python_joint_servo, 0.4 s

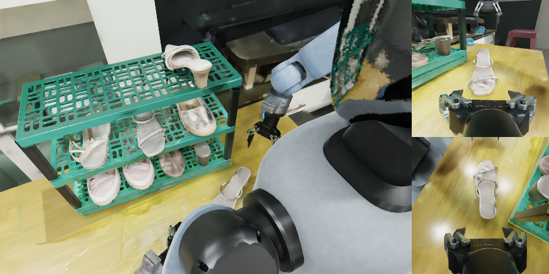R joints -118 -52 56 111 44 -6 -35, 342 -156 161, -12 25 -96, 91 42 0, 83. L joints 102 -49 -29 -100 -16 -22 47, 217 148 61, 38 -84 -37, -91 -41 0, 99. Camera -70 266 887, 59 -29 -75, -44 -90 0
right.servo_j([-2.063, -0.907, 0.978, 1.943, 0.776, -0.105, -0.615])
right.gripper.move(0.083)
left.servo_j([1.782, -0.849, -0.513, -1.753, -0.287, -0.383, 0.812])
left.gripper.move(0.099)

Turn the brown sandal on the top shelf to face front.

right.gripper.move(0.084)
left.servo_j([1.637, -0.943, -0.387, -1.751, -0.186, -0.281, 0.764])
left.gripper.move(0.100)
